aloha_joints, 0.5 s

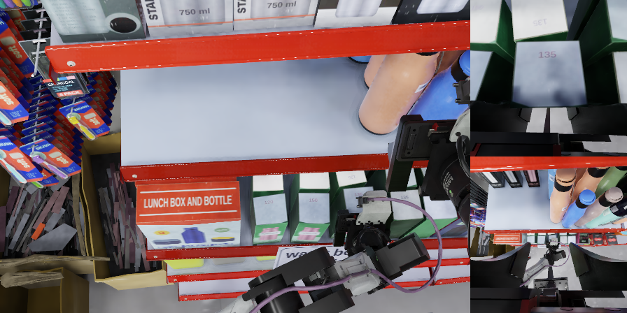R joints 0 48 71 -53 3 2, 240 -238 306, 86 -5 -51, -7 -100 -1, 87. L joints -72 175 119 -3 -54 -52, 281 -265 -211, 86 -5 -51, -7 -100 -1, 62. Camera 18 32 884, 38 -4 -93, -11 -99 0
[-1.264, 3.052, 2.085, -0.055, -0.939, -0.910, 0.72, 0.004, 0.841, 1.235, -0.924, 0.051, 0.036, 1.00]

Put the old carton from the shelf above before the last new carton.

[-1.266, 3.065, 2.100, -0.083, -0.931, -0.921, 1.00, 0.004, 0.841, 1.235, -0.924, 0.051, 0.036, 1.00]
